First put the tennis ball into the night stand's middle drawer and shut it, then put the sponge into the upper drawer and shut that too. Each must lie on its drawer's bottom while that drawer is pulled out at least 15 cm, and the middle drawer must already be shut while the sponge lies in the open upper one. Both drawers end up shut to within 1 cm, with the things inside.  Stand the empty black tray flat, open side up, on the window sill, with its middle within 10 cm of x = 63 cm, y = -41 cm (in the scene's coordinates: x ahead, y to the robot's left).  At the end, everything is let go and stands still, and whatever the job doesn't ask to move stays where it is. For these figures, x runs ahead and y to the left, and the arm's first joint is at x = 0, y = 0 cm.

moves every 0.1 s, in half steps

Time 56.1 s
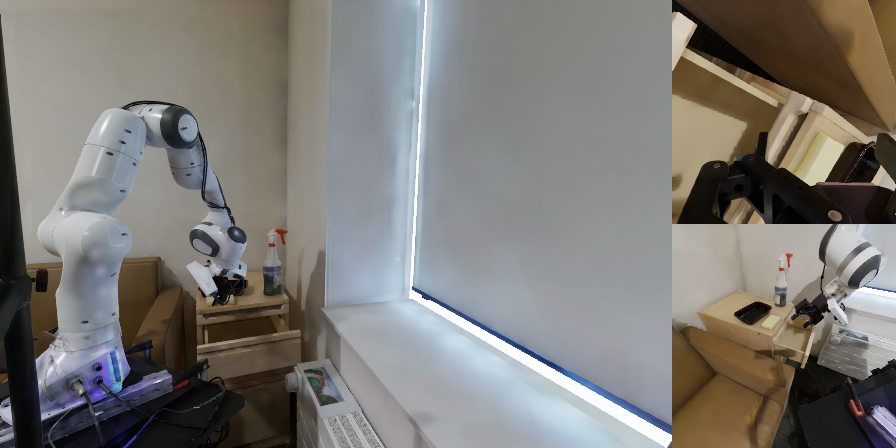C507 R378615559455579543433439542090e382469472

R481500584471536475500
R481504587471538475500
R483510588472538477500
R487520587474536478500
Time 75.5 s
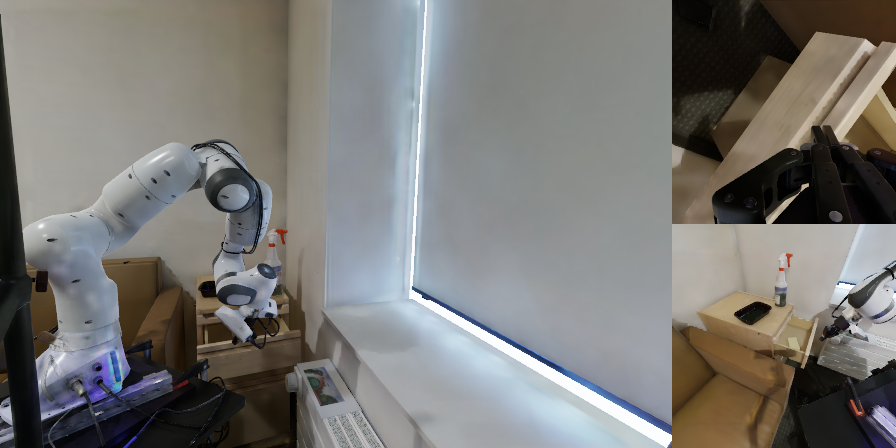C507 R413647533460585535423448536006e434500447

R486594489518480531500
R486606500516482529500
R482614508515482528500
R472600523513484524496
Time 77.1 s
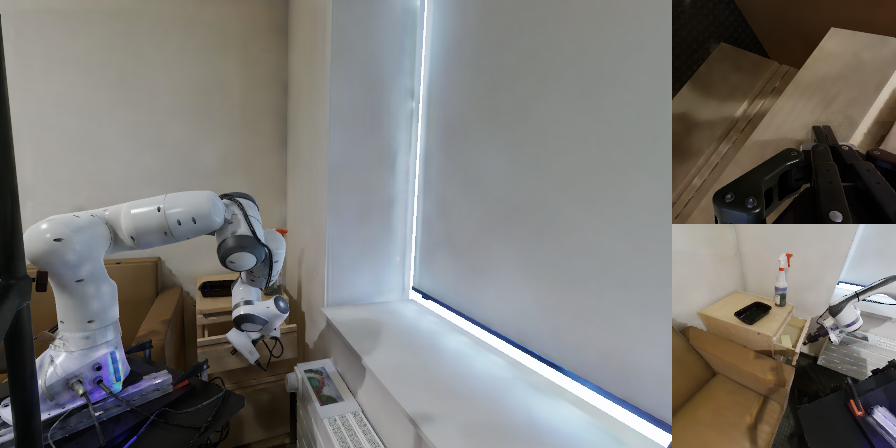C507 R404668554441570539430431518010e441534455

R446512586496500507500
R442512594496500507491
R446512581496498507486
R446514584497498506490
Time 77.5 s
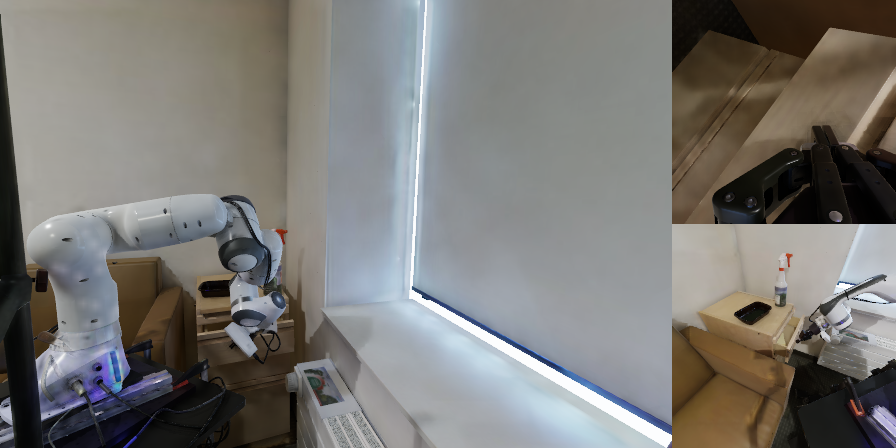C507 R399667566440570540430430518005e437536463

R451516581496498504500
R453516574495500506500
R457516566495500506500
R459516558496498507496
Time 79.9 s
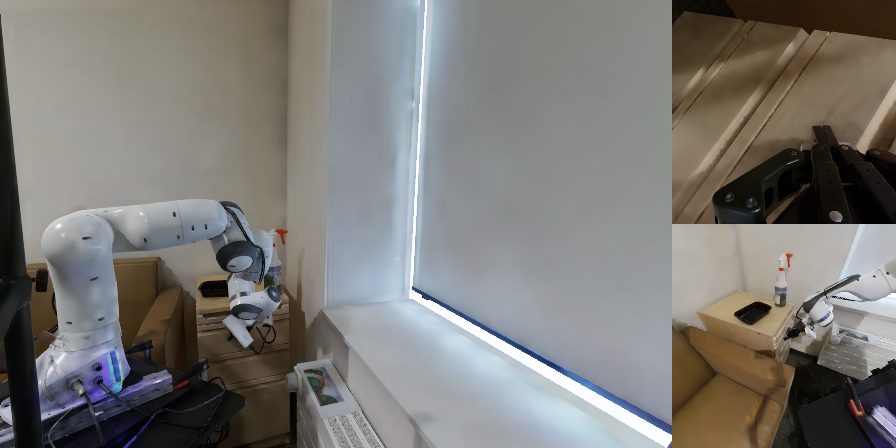C507 R391669584439570538432430520004e428541478

R500500500500500500514
hold
hold
R494496503501500501491
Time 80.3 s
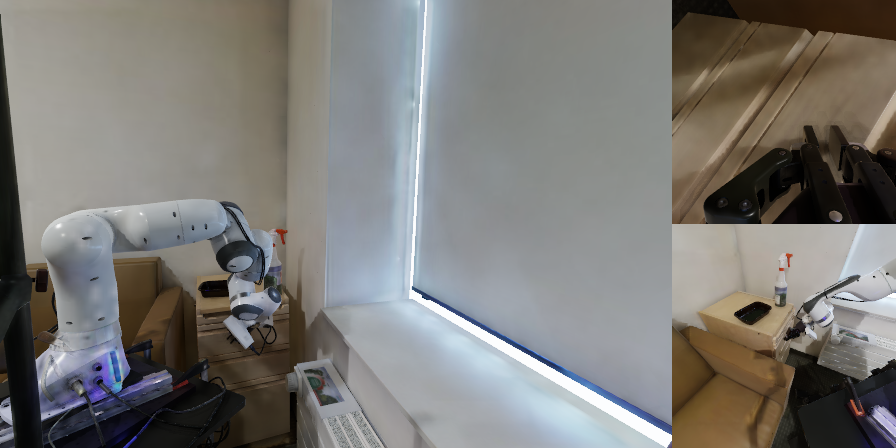C507 R392670583440570538431430520017e428541478

R493494504501500501486
R494494503501500501490
hold
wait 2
R506480473500502500496
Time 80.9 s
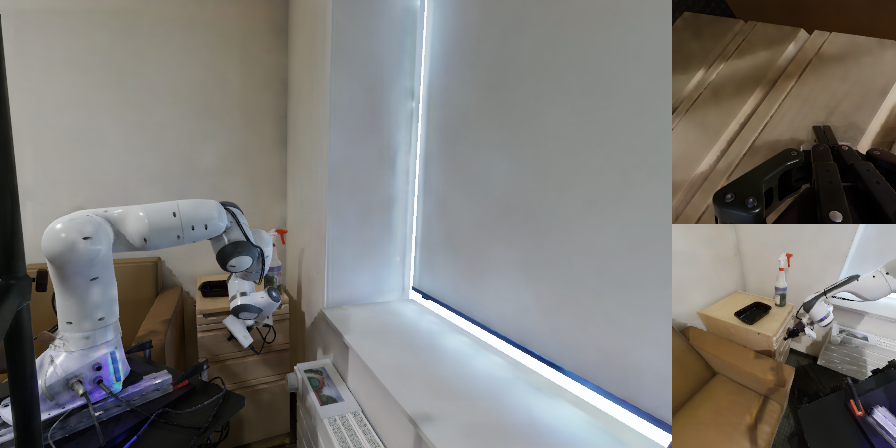C507 R391670584439570538432430520004e428541478

R513464446500504500514
R512420437499508499540
R515382432497510497540
R506352450497510494536
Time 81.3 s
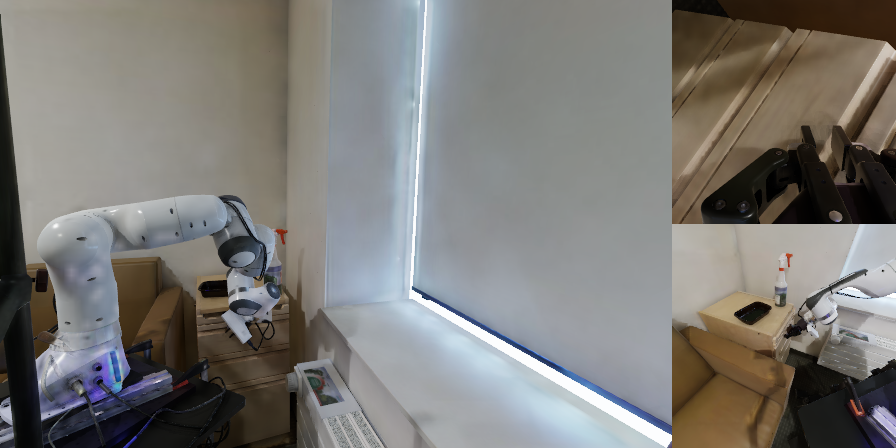C507 R391663583439568541434428521023e431537475

R498338468493510493527
R487340482491510492518
R479342499491512492509
R471362514490514490500
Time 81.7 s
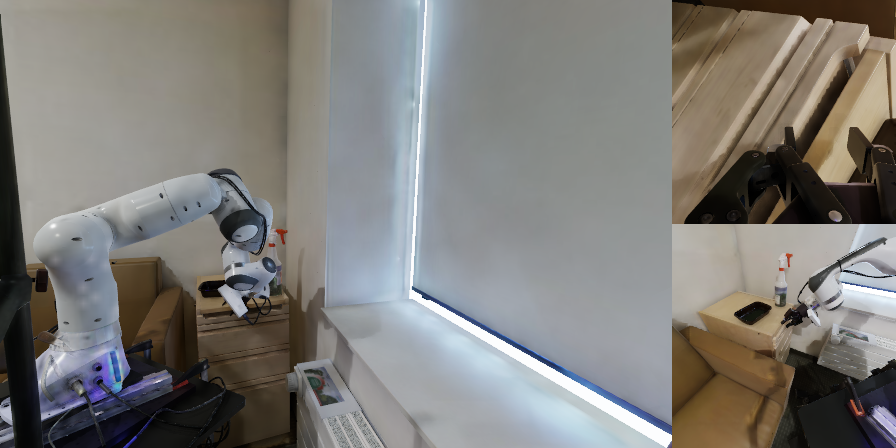C507 R388635587441567545436427524051e430518472

R472386521486516489500
R481426515478526485500
R492456509473536482500
R497478503467544480500
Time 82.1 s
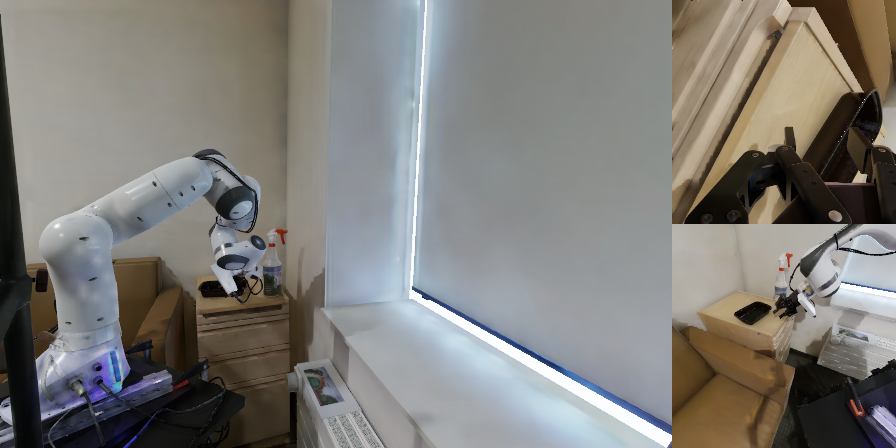C507 R381621596447571546438430537051e421504477

R507488498464546480500
R514488500463548478500
R520484508464550477500
R523478516467552477500
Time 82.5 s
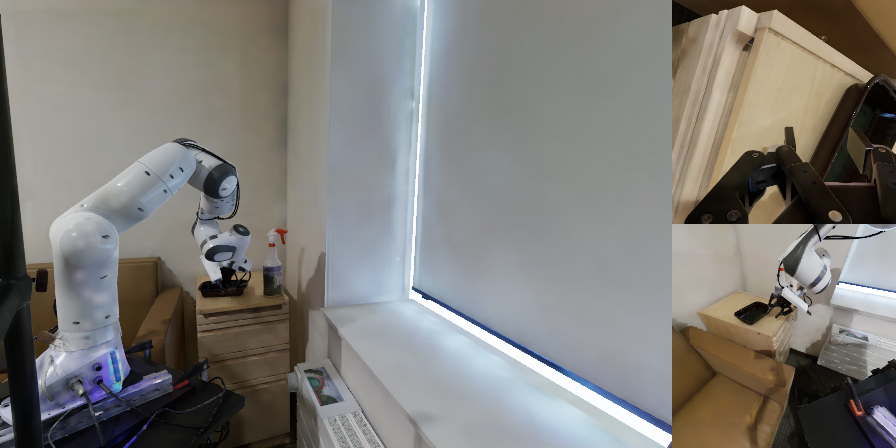C507 R376621599459581543443441558051e406495485

R523476525468554478500
R522476529470554480500
R519480529470552482500
R522486526470548485500
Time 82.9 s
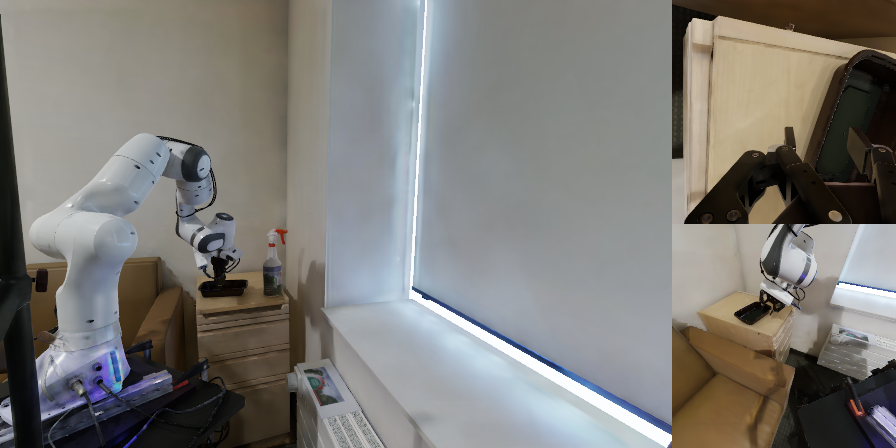C507 R372617606477590538456456578051e382489493

R528492523474544487500
R536500517476538488500
R547506506483528489500
R551512504484524491500
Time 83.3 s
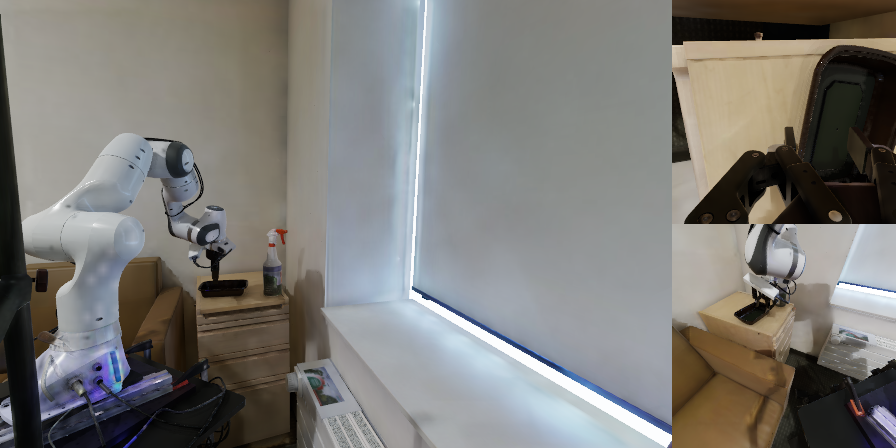C507 R368614611487594531469466589051e367489496

R552516503486522492500
R550518503486522492500
R545518507486520492500
R543518507486520492500
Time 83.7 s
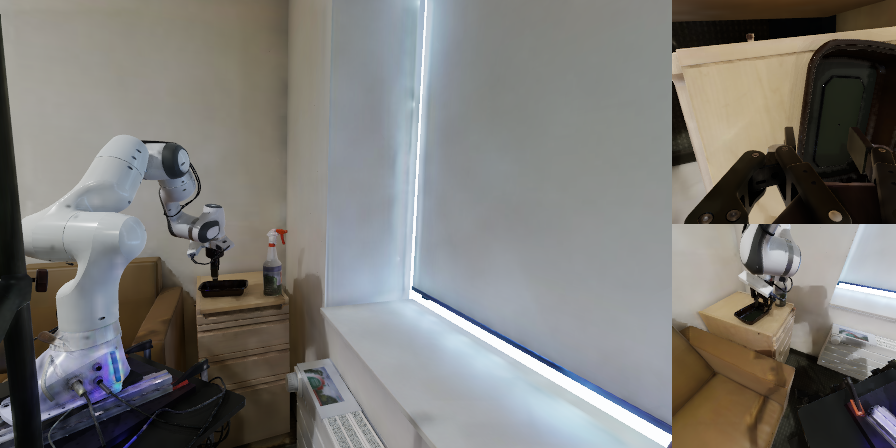C507 R367614613491596527476472593051e364491497

R543516507486520492500
R547516503488518492500
R551516499493514493500
R555518494493510493500
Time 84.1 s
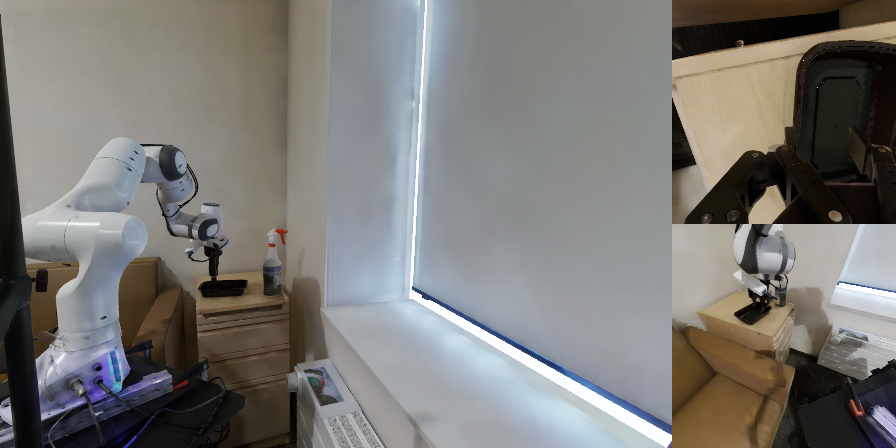C507 R366614615493597525480474595051e361493498

R556518490494508495500
R558516488494506495500
R555516488494506495500
R546512489496506496500
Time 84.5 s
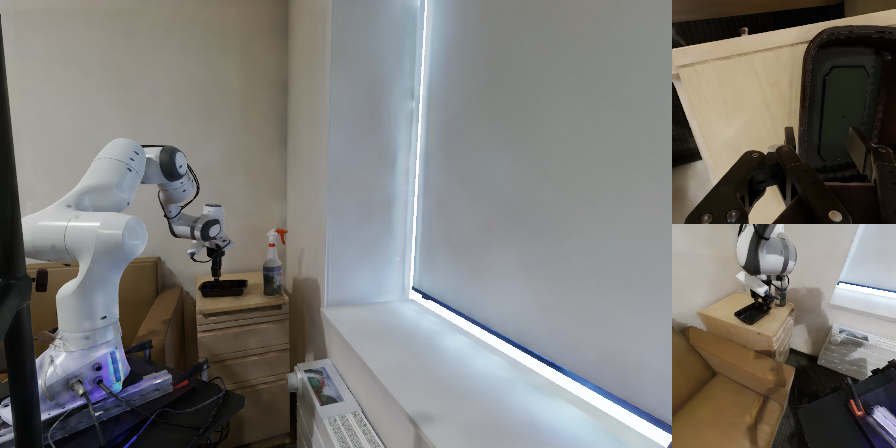C507 R370615615495597523482476595051e362493499

R530508495
R514504497
hold
R494498500
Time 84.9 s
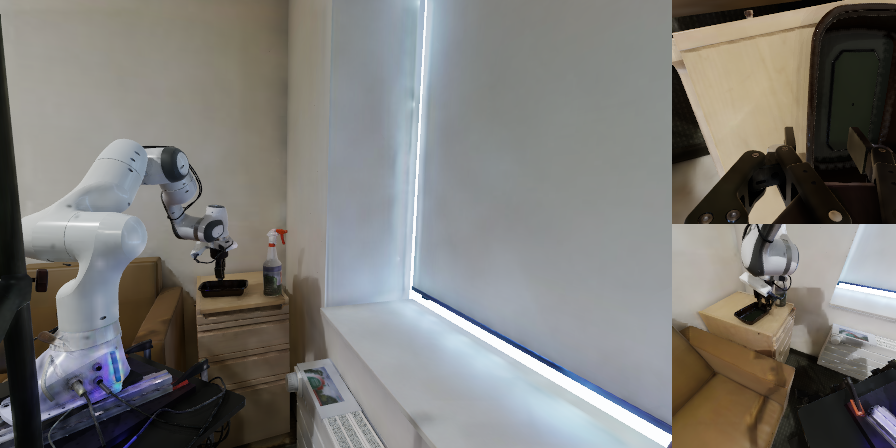C507 R373616614496597522483477596051e363494499

R494498500
R494498500
R496500499
hold
hold
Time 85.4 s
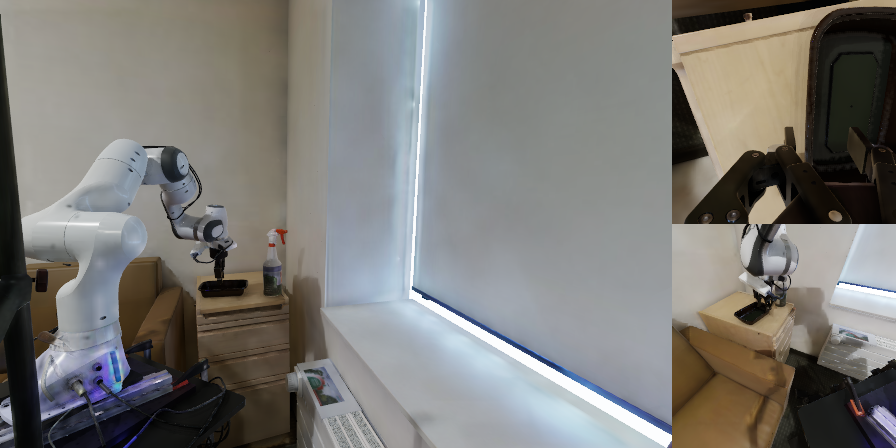C507 R373616614496597522483477596051e363494499

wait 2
R503520503
R504540507
R504540507
R503546514
R503544520
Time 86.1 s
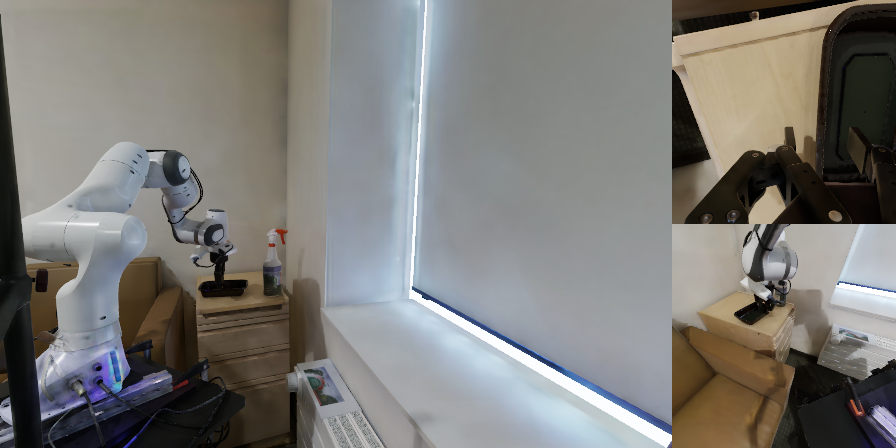C507 R373621613496598520483479596051e363497501

R503540523
R503530523
R503526523
R502522521
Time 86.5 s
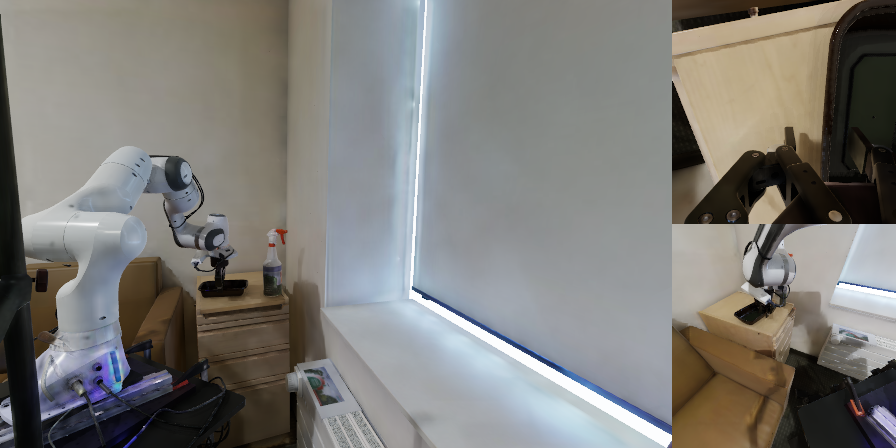C507 R373626614496598520483480596051e363501502

R502522521
R502522521
R502522521
R502522521
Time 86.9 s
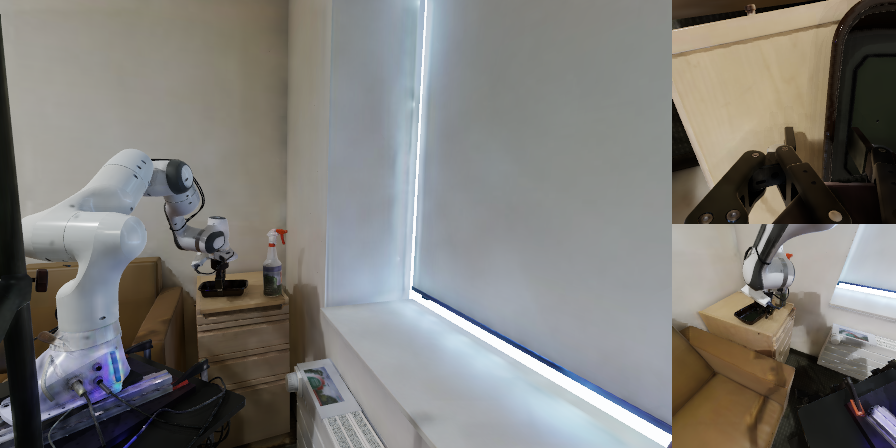C507 R373629615496598520483480596051e363503504

R501518520
R502512518
R500506517
R502502516
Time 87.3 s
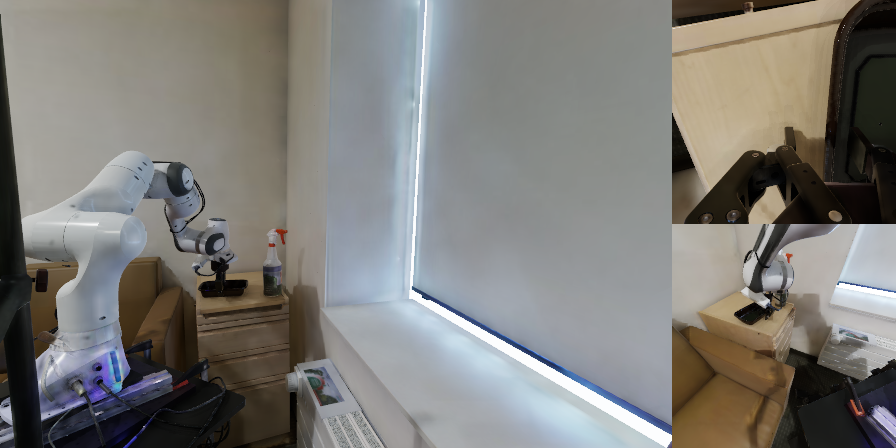C507 R373631615496598520483480596051e364504504

R502502516
R503502511
R502504507
R500502503
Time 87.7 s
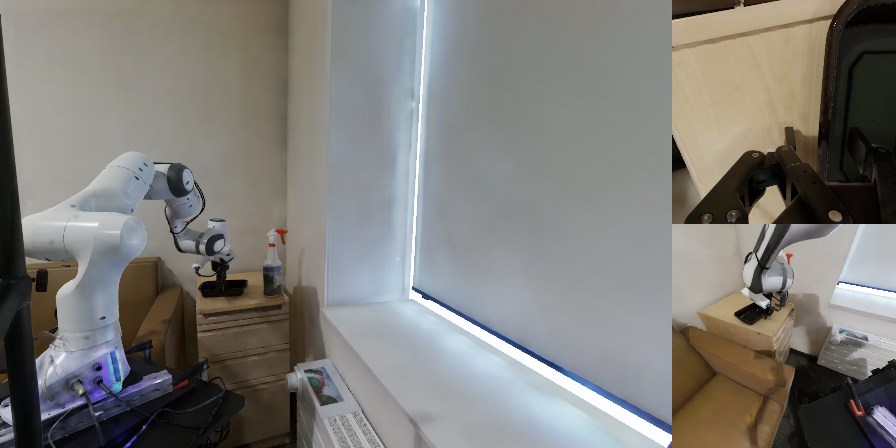C507 R373631617496597522483478596051e364505504

hold
hold
hold
hold
R499500499499500499460
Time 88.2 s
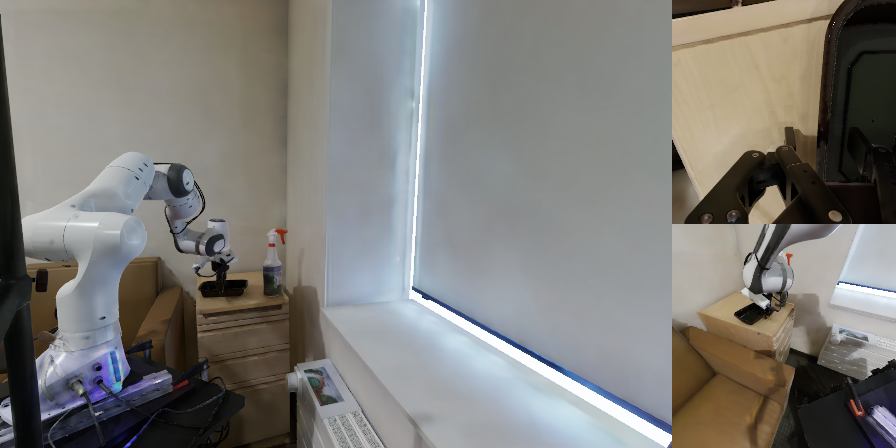C507 R373631617496597522483477596051e364505505

R499500499499500499460
R499500499499500499460
R499500499499500499464
R499500499499500499474
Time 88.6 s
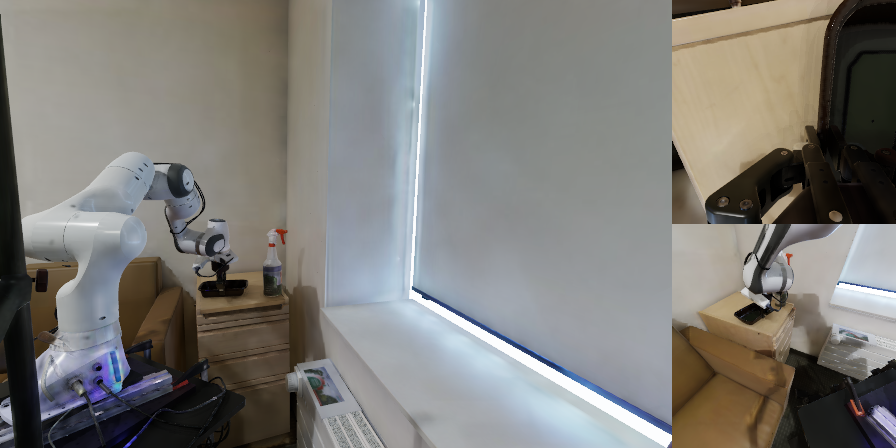C507 R373631617496597523483477596014e364505505

R499500499499500499484
R500500497499500499490
R501500499499500499490
R503500497499500499490
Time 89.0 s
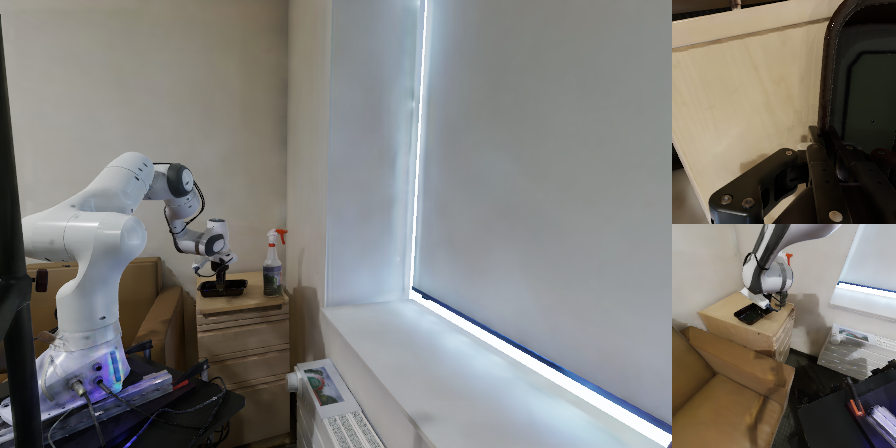C507 R373631617496597523483477596011e363505505

hold
hold
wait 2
R498472484499502501490
R495442470
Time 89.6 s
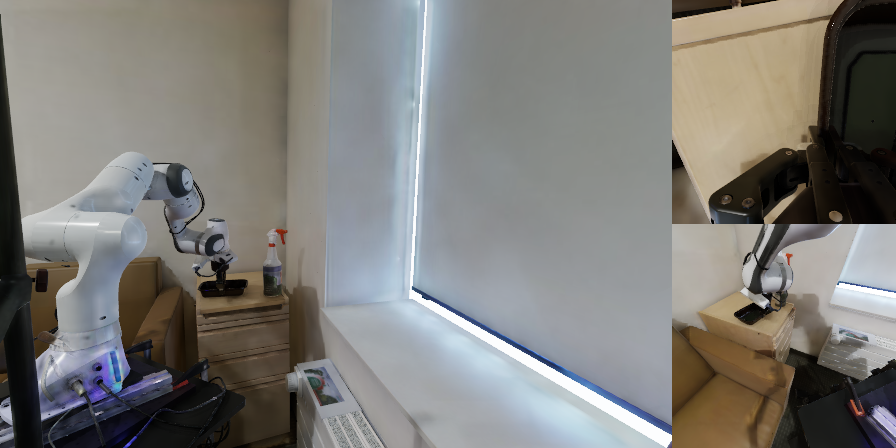C507 R373630617497597522483477596011e363504504

R501418432499506501490
R505400392499508501490
R512410368499508501490
R516426361499508501490
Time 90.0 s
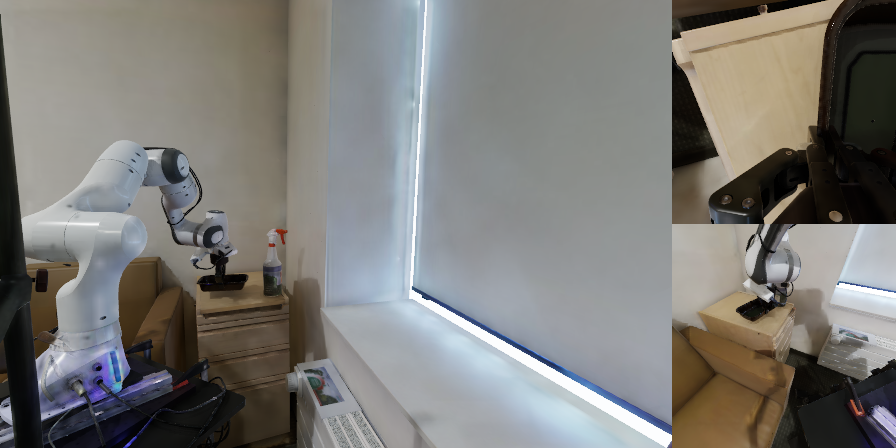C507 R375620609497598521486479597011e363494499

R520444362500506500490
R514462389
R520468395504502498490
R527470399506502500490
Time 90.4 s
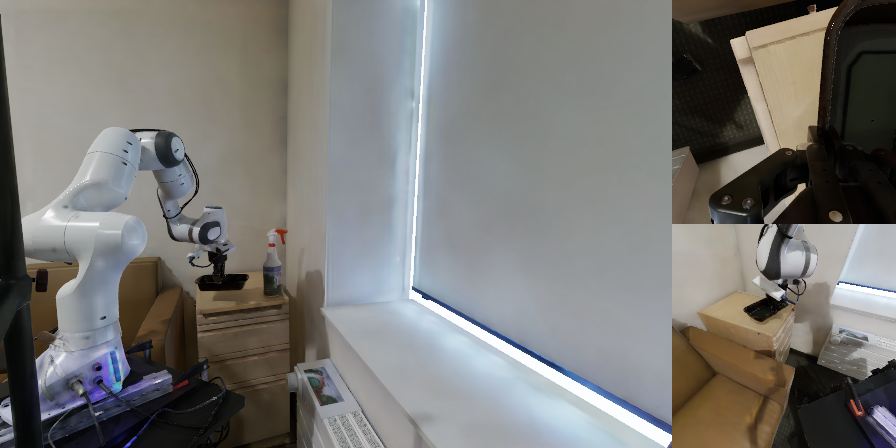C507 R379616595498598520490480597011e363483491

R534468394
R529470411506500500490
R533468413506500500490
R536470413
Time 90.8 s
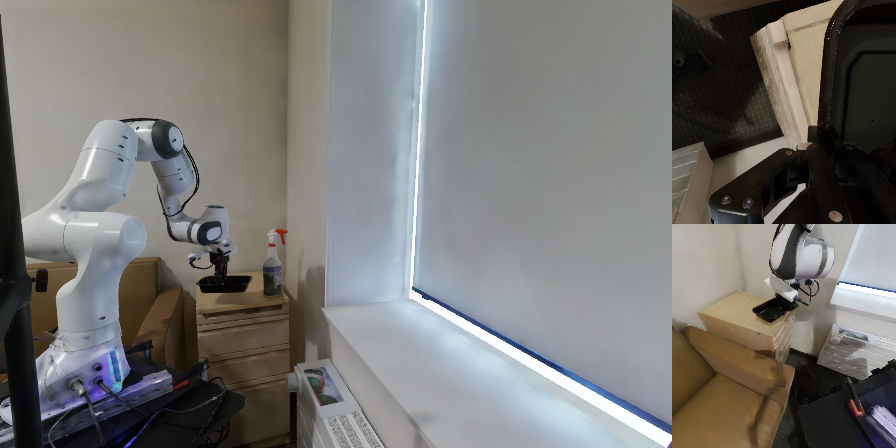C507 R385615584498598520492480598011e366477485

R543470405506500500490
R533474421
R536474421
R536474421506498500490
